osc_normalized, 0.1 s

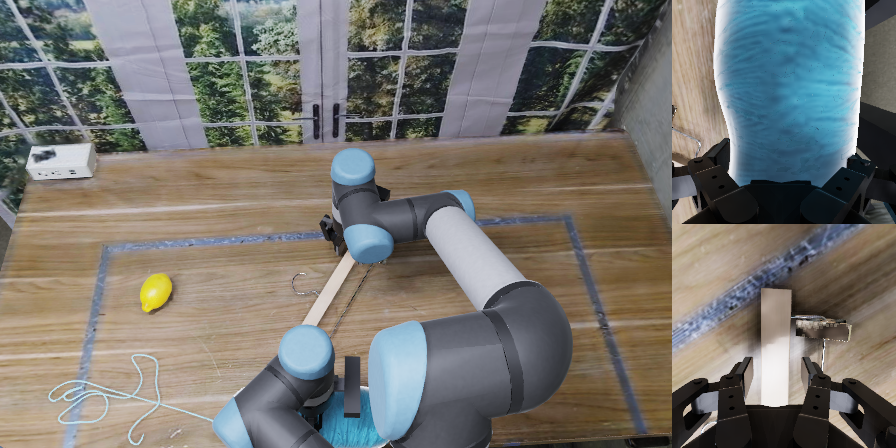R 696 -33 36, 0 -1 -100, -53 -85 1, 44. L 357 62 59, -1 0 -100, -100 10 1, 85. Camera 42 46 1131, 55 -4 -83, -7 -100 0

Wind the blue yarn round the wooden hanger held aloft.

[0.000, 0.000, -0.008, 0.000, 0.000, 0.000, -0.04, 0.000, 0.000, -0.009, 0.000, 0.000, 0.000, -1.00]
